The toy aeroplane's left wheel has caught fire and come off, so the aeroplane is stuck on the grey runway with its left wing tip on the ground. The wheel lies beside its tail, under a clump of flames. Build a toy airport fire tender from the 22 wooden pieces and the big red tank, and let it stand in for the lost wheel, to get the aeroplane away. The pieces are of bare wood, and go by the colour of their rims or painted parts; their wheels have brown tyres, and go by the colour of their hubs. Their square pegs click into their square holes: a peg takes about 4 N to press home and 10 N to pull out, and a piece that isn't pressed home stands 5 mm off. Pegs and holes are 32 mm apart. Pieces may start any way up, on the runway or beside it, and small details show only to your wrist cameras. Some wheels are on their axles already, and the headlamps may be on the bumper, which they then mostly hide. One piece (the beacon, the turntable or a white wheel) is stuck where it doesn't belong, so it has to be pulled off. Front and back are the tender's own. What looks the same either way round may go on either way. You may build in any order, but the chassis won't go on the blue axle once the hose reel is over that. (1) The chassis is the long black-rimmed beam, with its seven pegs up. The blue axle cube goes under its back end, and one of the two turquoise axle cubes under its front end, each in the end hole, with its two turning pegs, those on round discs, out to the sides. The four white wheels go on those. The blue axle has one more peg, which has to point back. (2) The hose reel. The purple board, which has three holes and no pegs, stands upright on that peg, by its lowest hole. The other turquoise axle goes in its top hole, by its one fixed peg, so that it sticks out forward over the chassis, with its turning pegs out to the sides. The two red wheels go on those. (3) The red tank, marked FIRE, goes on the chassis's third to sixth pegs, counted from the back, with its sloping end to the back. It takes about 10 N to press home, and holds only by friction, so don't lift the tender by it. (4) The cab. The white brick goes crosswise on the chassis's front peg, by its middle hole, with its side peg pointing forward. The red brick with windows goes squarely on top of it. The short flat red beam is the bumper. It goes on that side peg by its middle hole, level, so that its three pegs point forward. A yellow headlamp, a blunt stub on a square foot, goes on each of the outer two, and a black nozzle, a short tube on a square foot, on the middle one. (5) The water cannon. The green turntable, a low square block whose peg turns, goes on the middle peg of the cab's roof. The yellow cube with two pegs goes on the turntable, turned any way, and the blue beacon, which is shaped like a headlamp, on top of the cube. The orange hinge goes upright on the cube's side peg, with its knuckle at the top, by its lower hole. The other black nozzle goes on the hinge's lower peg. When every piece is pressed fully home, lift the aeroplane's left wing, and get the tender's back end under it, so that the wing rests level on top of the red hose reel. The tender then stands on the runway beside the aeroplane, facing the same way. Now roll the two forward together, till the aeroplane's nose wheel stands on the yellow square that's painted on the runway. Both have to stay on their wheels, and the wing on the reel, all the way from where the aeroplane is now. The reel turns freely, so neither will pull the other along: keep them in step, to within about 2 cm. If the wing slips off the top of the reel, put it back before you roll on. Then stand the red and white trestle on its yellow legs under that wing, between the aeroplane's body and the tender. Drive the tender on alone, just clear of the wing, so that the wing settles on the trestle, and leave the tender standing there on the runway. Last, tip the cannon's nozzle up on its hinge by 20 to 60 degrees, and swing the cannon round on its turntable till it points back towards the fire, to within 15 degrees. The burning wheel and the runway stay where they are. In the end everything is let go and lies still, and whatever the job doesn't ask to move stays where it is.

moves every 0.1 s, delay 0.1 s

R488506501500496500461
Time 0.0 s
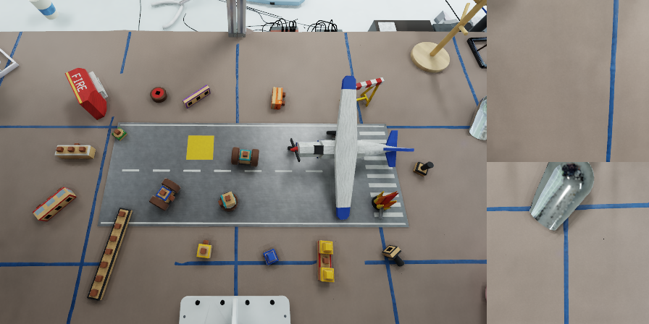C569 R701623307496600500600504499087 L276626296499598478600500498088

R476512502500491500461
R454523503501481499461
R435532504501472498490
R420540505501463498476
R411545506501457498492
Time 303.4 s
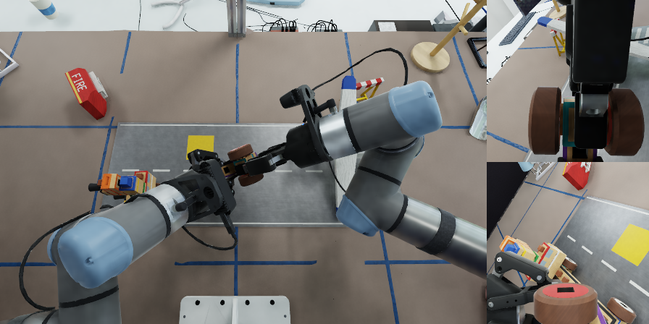C569 R501621296422563494550567555048 L496629297550566556540540417031

L500500500500500500518
L500500500500500500512
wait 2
L492490491
L484479483
L471465471499498500500
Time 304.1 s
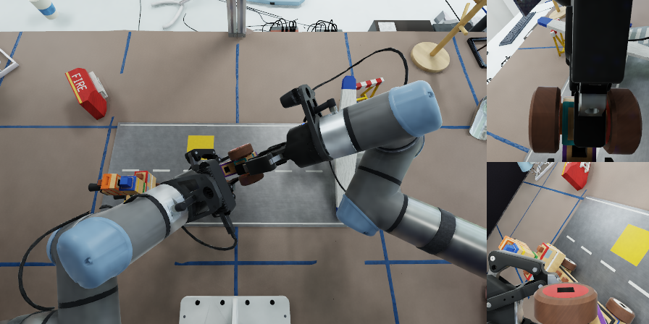C569 R501622296422563494550567555048 L495627296550566556540540417049

L461453462497496499500
L444452458490484497500
L430454456483472495500
L417473458475454492500
L408492460470440489500
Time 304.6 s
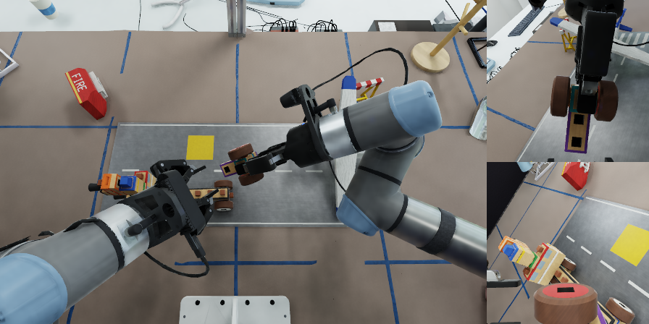C569 R501622296422563494550567555048 L480615285544570556553530421049

L404518464470429487500
L403539468472423487500
L410555472477426488500
L416567475482430490500
L431564479488444493500
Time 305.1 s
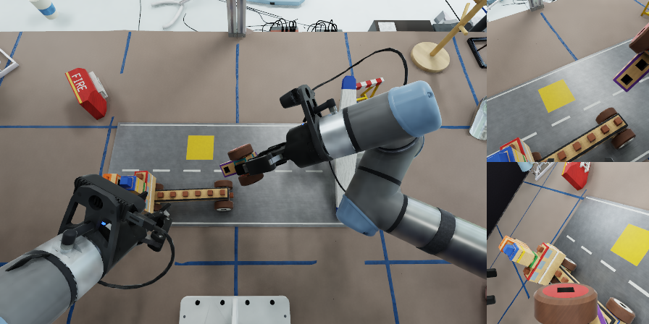C569 R501622296422563494550567555048 L454622275514583554595504469049

L446557483492457495500
L465540489496473497500
L479525493498485499500
L489514496499492500500
L494507498499497500500
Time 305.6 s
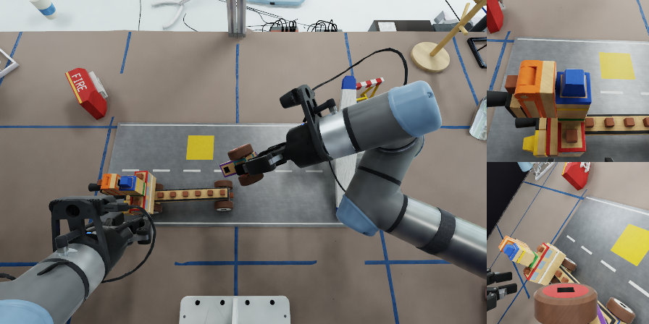C569 R501622296422563494550567555048 L442636272499586550600499504049

L497504499
L498502500
hold
hold
hold
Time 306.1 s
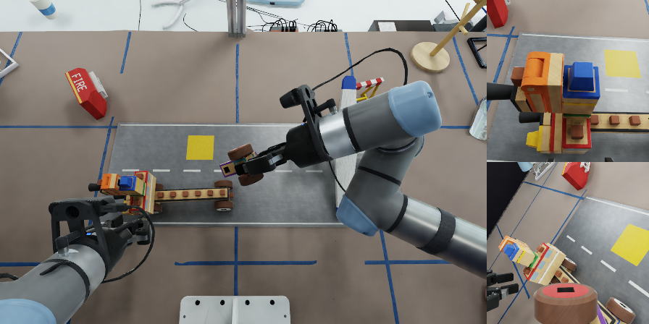C569 R501622296422563494550567555048 L441637271499587550600499505049

L498505512
L498509524
L498516533
L499521538
L499524534
L499525528
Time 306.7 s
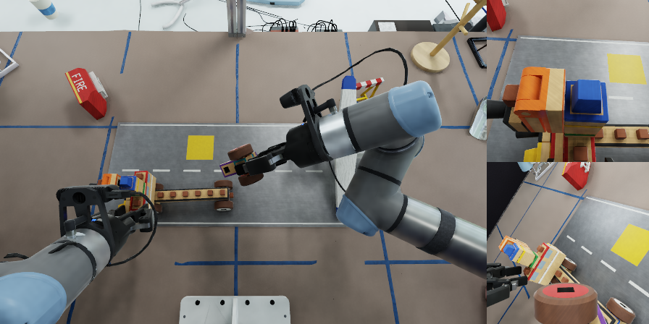C569 R501622296422563494550567555048 L440641279498587550600499505049

L500519519
L500513512
L501507506
L501504503
L501502502501500500460
